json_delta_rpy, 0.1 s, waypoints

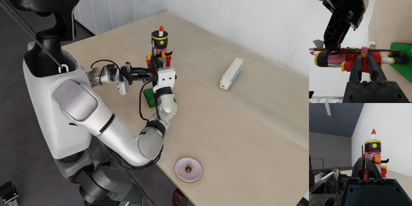R 292 -8 212, 24 83 50, 96 -28 1, 7. L 290 21 134, 85 -53 1, 0 -1 -100, 14. Camera -66 -547 624, 40 61 -69, 83 -56 0

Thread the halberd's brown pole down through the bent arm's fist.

{"right": {"position": {"x": -0.1, "y": -0.1, "z": -14.2}, "rotation": {"roll": -0.6, "pitch": 0.3, "yaw": -0.7}, "grip": 0.00}, "left": {"position": {"x": 0.0, "y": -0.1, "z": 0.1}, "rotation": {"roll": 0.6, "pitch": 0.0, "yaw": -0.3}, "grip": 0.00}}
